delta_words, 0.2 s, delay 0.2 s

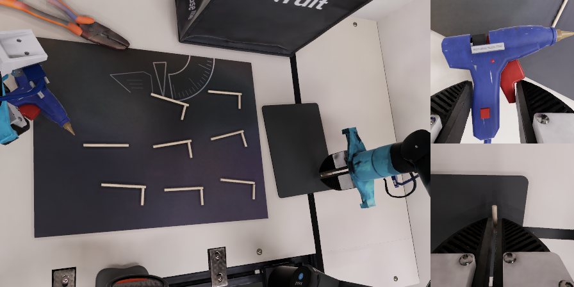R 604 682 121, -2 100 -2, 22 -2 -98, 3. L -33 659 184, 39 92 3, 51 -19 -84, 45. Camera 720, 42 88 21, 90 -43 0

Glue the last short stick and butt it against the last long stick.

R left 2 up 4 away 1 tipaway 0 close 3 L right 0 tipaway 0 close 45
